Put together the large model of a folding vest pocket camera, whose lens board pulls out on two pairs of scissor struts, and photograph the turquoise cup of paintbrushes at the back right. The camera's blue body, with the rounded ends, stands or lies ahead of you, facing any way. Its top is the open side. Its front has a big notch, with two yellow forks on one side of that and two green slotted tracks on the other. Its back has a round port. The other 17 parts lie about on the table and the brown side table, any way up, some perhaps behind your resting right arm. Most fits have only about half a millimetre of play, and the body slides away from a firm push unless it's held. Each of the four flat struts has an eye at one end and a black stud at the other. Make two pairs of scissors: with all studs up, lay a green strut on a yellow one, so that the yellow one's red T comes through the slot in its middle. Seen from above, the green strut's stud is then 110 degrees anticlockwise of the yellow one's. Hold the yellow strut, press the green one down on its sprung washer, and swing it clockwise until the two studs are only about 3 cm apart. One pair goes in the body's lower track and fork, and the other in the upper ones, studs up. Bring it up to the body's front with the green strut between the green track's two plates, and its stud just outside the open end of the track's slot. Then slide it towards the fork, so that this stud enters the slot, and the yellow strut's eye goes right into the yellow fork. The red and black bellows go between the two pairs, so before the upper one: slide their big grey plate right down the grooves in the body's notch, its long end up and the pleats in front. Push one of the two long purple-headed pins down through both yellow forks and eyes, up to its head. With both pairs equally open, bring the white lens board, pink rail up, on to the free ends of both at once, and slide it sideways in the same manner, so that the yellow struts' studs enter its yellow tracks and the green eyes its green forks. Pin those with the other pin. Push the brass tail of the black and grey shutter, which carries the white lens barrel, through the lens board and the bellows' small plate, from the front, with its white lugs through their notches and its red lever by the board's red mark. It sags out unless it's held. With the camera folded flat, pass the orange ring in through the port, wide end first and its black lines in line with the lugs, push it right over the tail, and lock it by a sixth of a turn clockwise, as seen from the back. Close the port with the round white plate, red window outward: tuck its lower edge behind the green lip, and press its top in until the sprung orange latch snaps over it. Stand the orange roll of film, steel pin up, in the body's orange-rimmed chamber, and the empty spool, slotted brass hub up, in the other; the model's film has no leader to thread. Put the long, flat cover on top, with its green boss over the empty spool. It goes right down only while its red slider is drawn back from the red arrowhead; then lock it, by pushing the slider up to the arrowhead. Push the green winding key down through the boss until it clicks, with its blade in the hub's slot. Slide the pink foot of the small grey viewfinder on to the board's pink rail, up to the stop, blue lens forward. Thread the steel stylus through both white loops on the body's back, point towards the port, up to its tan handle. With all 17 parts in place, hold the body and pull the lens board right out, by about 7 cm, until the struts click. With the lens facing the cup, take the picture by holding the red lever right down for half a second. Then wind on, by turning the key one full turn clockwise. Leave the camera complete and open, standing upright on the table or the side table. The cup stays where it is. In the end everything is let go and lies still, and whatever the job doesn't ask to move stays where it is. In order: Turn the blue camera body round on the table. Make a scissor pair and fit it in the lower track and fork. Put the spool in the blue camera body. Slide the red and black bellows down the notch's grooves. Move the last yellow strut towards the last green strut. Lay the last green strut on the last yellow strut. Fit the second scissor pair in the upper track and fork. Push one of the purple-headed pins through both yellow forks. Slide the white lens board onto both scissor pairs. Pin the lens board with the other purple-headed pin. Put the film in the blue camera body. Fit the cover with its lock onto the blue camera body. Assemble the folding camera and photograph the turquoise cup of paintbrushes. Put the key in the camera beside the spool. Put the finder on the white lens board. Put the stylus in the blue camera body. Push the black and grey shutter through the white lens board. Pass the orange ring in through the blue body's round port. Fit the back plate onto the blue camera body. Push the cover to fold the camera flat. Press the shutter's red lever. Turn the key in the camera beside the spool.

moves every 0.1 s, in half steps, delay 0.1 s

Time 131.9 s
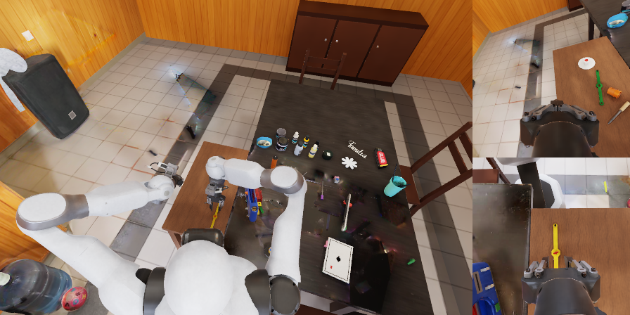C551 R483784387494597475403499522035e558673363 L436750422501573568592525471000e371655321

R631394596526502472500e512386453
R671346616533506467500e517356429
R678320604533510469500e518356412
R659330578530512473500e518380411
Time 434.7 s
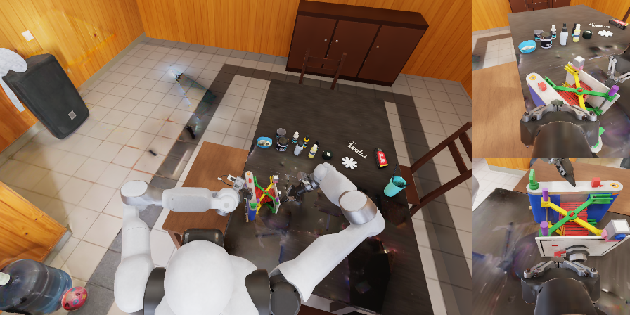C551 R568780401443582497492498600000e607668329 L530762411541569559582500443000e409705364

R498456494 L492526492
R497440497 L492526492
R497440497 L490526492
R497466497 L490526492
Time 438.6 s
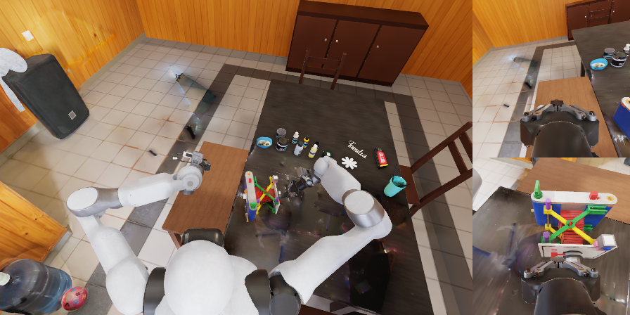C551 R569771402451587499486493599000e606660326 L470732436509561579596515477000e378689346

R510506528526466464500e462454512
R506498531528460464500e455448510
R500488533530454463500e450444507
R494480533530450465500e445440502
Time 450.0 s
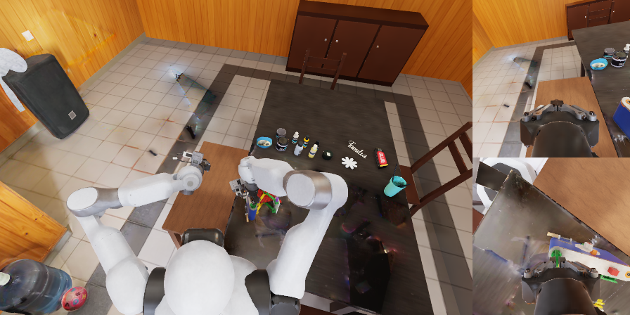C551 R531758386511599503465501594007e560625326 L470732436509560579596515478000e378689346

R499502498499540502495
R499502498500538500495
R499502498500538500495
R499502498500538500495
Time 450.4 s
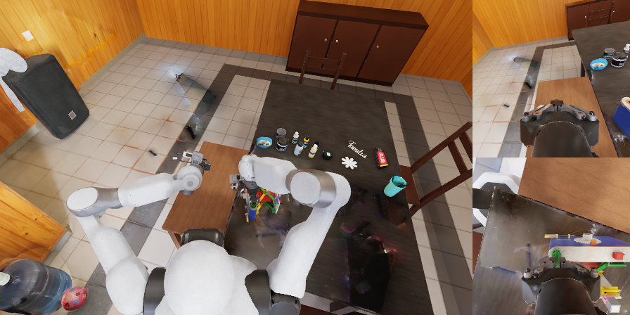C551 R531758386511599500493500600007e563627328 L470732436509560579596515478000e378689346

R499502498498540501495
R499502498498540501495e460488498
R499502498500538500495e449482495
R503502497499536498495
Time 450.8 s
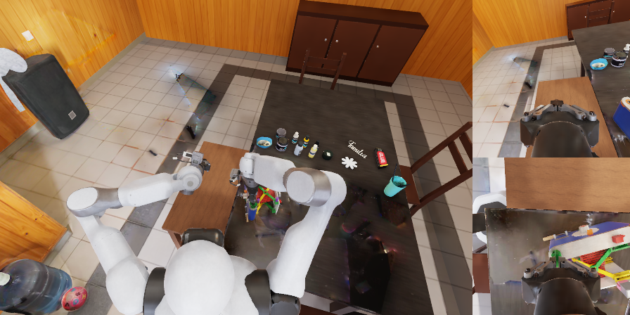C551 R530758386510599497521501598007e560627329 L470732436509560579596515478000e378689346

R504502499499522498495
R504502499499508498495e485496500
Re485496498
R503502497
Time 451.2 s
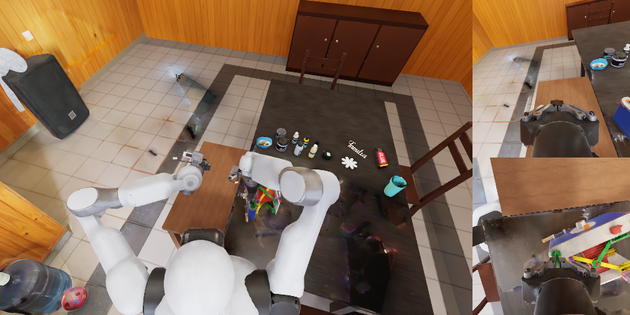C551 R530758386510599496534500594007e556626329 L470732436509560579596515478000e378689346

R503502497
R503502497
R503502497
hold
R504502499498500501540
R504502499498500501540
R502500501500500500539
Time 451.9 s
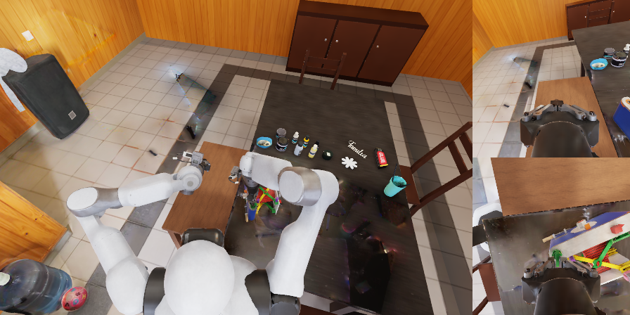C551 R531759385510599495534501594023e555626329 L470732436509560579596515478000e378689346

R499496502502500499520
R499498502502500499508
hold
hold
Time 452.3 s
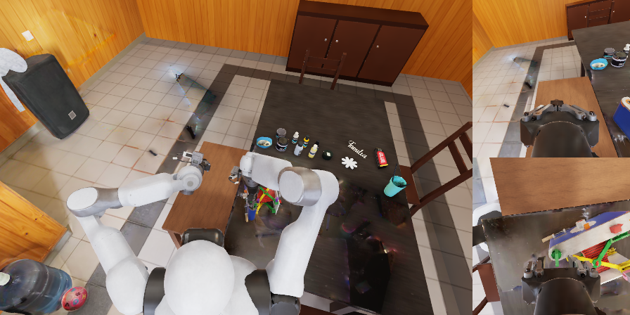C551 R531759386510599496534500594052e555626328 L470732436509560579596515478000e378689346

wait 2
R500500500500484500500
R500500500500468500500
R498498499498460501500
R498498499498460501500e496494493
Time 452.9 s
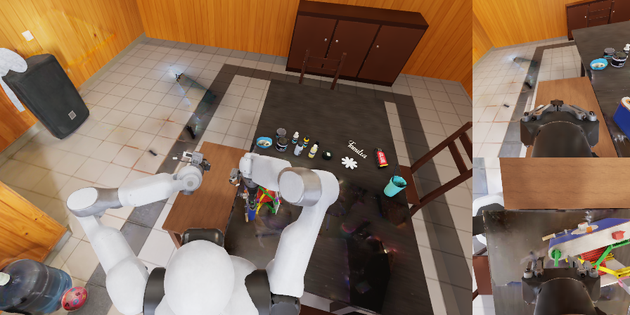C551 R531759386511599497515501599052e555625328 L470732436509560579596515478000e378689346

R498500501501462502500
R500500500501462502500
R499500498500462500500
R498498499500462500500e539510500
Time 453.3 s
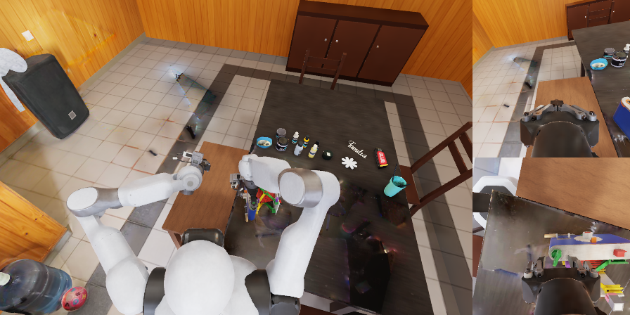C551 R531759386511599500491501600052e556625327 L470732436509560579596515478000e378689346

R498498499500462500500e552514503
R495502497499462504500
R495502495499460502500
R499500496498462501500
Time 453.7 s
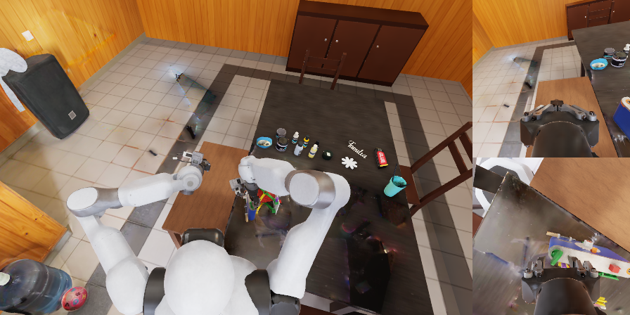C551 R531759386510599504459501591052e563627327 L470732436509560579596515478000e378689346

R498498499500462500500e535512499
R500500500500462500500e541514499
R495502497499462502500
R497502497499462502500
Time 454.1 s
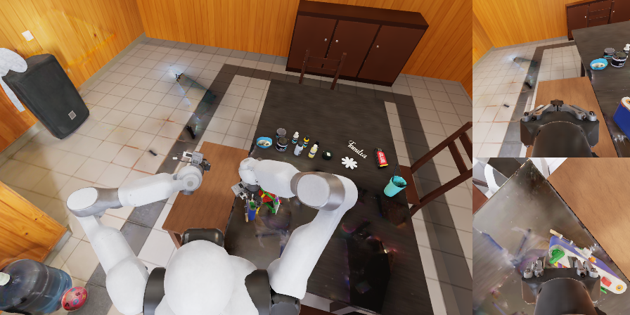C551 R531758386510599506438501579052e567628326 L470732436509560579596515478000e378689346

R498500499501462502500
R498498499500460500500
R498498499500460500500
R498500501501462502500e526508495
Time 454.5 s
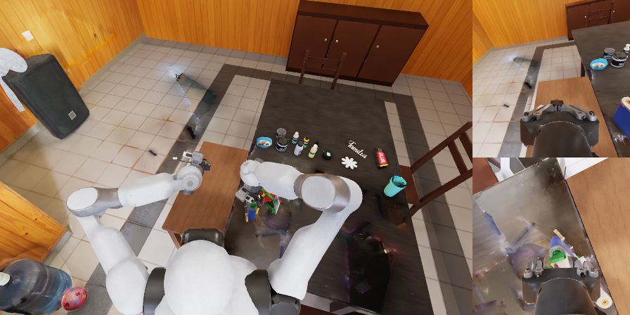C551 R531759385508599509418501558052e570628325 L470732436509560579596515478000e378689346

R498500499499462502500e526510495
R497500497499462502500
R498500499500462500500
R498500499500462500500
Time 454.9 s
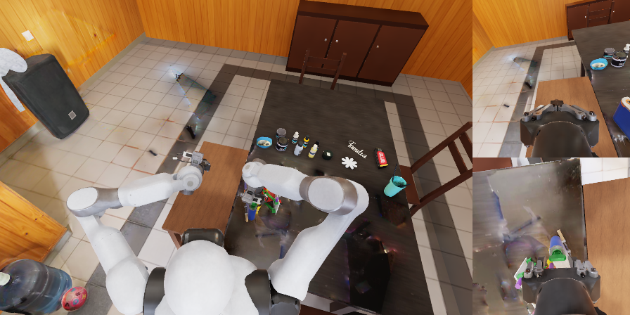C551 R531758385505599510405501533052e575630324 L470732436509560579596515478000e378689346

R496500499499462502500
R497500497499462502500
R499502496500462500500
R497502497500462500500
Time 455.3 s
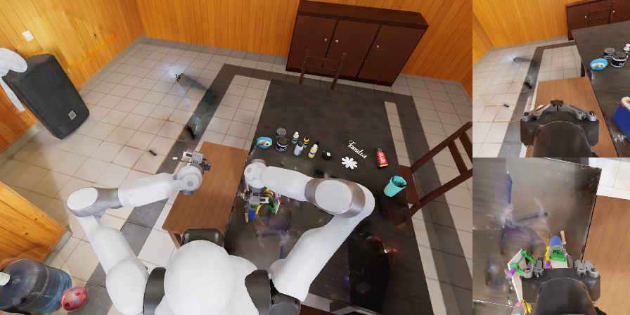C551 R531758386502599511400501505052e579632323 L470732436509560579596515478000e378689346

R497502497498462501500
R497500497499462502500
R497500497499462502500
R497502497498462501500
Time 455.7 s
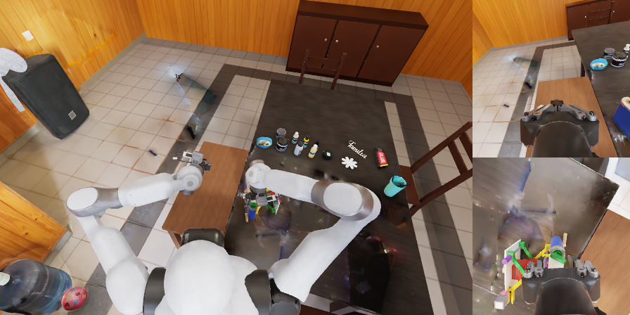C551 R531758385499599511403502476052e584635323 L470732436509560579596515478000e378689346

R497502497498462501500e503498495
R498500499499462502500e445450481
R506498500500464500500
R513498503501464496500
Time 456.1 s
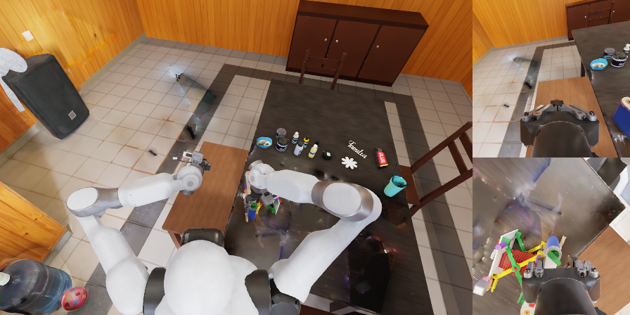C551 R530759385494599510414500449052e583633322 L470732436509560579596515478000e378689346

R508500500499464498500e477482492
R504498499500464500500e488490495
R505498503500464500500
R502498501500464500500
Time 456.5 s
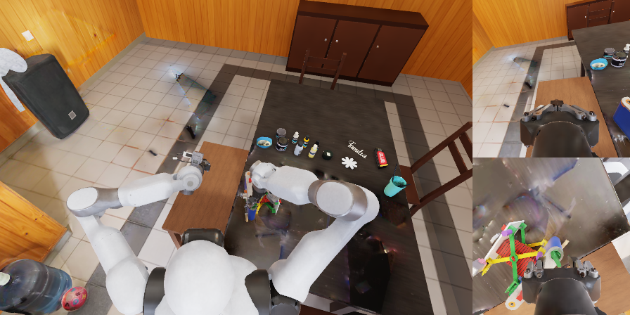C551 R531759385493599508432501427052e578629320 L470732436509560579596515478000e378689346

R501500502498464501500e485492500
R498500501498462501500e464478497
R507498504501462498500
R505498503502464499500
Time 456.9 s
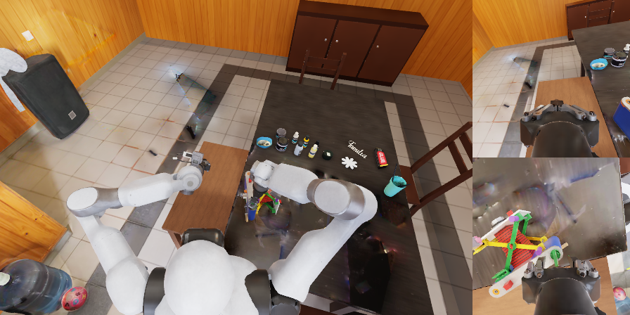C551 R531759385491599505455501411052e577628320 L470732436509560579596515478000e378689346

R502498501501480502500e476486496
Re474486496
R507498504
R503498503
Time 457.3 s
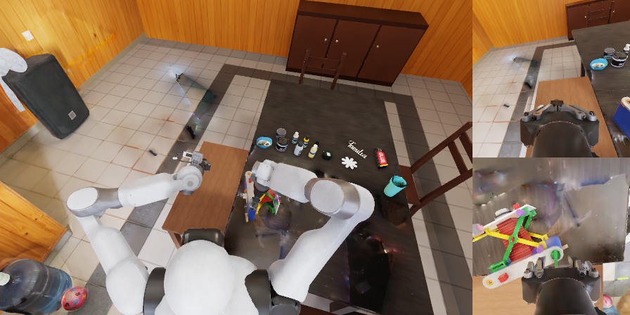C551 R531759385490599504467501406052e574627320 L470732436509560579596515478000e378689346

hold
hold
R502500501498498501460
R501498502498496501460
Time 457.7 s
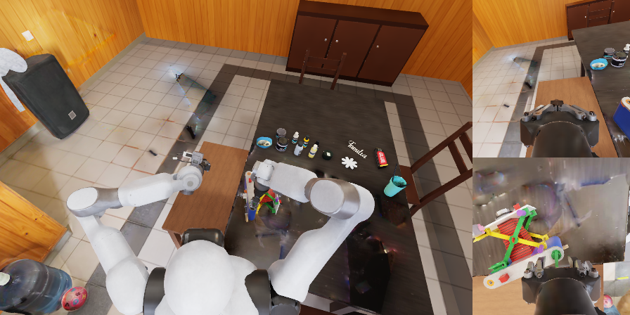C551 R531758385490599504467500406042e574627320 L470732436509560579596515478000e378689346

R501500504500498500460e482492501
R500500500500498500478e481492499
R502500499500500500492
R502500499498500501495
